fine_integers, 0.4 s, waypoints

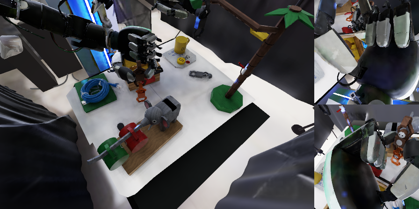R 454 -69 145, 89 -42 -17, -42 -91 4, 19, tips 15 94 76, 16 48 80, 15 73 13, 34 72 4, 50 73 -9. L 421 118 222, 80 -21 -56, -10 -97 23, 45, tips 35 -110 68, 34 -39 71, 19 -73 9, 32 -72 -5, 47 -70 -19. Camera 668 -182 402, -41 33 -85, 60 80 2
45355,-6921,14547,21446,-4367,17985,1926,1529,9363,7628,1563,4759,8041,1490,7318,1255,3416,7180,368,5020,7325,-898,42074,11769,22246,25739,276,13122,4455,3461,-11000,6844,3440,-3869,7147,1874,-7255,927,3161,-7160,-467,4665,-7028,-1865

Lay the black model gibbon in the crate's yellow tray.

45380,-6926,14566,21449,-4354,17982,0,1532,9368,7628,1563,4758,8041,1489,7318,1255,3416,7180,368,5020,7325,-898,43205,10155,24055,24752,-2423,16774,4206,3460,-11006,6845,3440,-3863,7148,1874,-7255,927,3161,-7160,-467,4665,-7028,-1865
